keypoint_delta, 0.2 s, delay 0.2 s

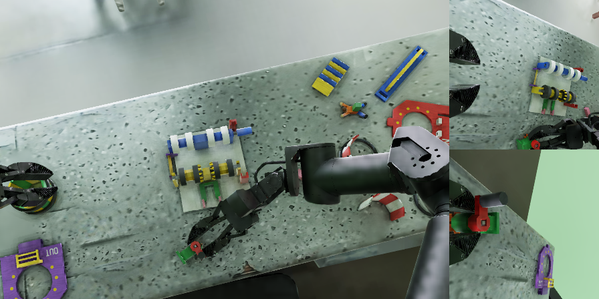R -64 986 90, -74 42 -53, -58 -1 81, 26. L -352 806 196, 52 82 23, 41 0 -91, 26. Camera 1018, 0 95 31, 100 0 0

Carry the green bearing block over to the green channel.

R500463500485500520515500478 L500500500502500496498500504
